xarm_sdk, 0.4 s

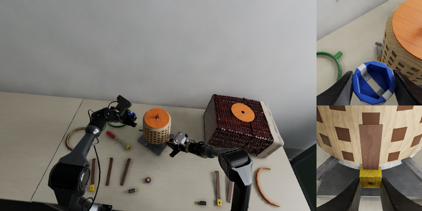R 391 -27 65, 46 73 -50, 84 -53 0, 22. L 424 192 252, 60 -39 -70, -57 -82 -3, 47. Camera -111 36 962, 66 2 -75, 6 -100 3
right.set_servo_cartesian([390.6, -26.8, 65.1, -179.5, -59.8, 57.2])
right.set_gripper_position(187)
left.set_servo_cartesian([424.1, 192.3, 252.3, -177.6, -45.4, -36.5])
left.set_gripper_position(398)

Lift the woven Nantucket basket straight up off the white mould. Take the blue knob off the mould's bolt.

right.set_servo_cartesian([390.7, -27.0, 65.2, -179.4, -59.8, 57.1])
right.set_gripper_position(0)
left.set_servo_cartesian([430.9, 300.4, 163.5, -169.7, -48.3, -15.5])
left.set_gripper_position(14)
